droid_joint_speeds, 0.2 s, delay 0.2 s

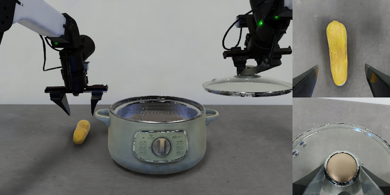R joints 5 86 74 -29 2 -1, 439 -281 214, 72 1 -69, 5 -100 4, 46. L joints -15 119 100 -50 -4 -15, 471 183 89, 33 -1 -94, 0 -100 1, 66. Camera -334 -15 334, 97 1 -24, 1 -100 0

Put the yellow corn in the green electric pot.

[0.00, 0.00, 0.00, 0.01, -0.01, 0.00, 0.99, 0.00, 0.01, 0.01, 0.00, 0.00, 0.00, 0.25]
